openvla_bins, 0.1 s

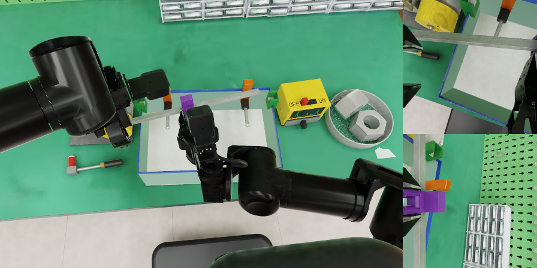R -28 -46 734, -24 -64 73, 96 -24 11, 30. L -189 4 689, 0 41 91, 38 84 -38, 42. Camera 862, 0 -42 -91

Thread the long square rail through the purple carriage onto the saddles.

130 126 131 130 130 130 0 125 133 130 127 127 128 105
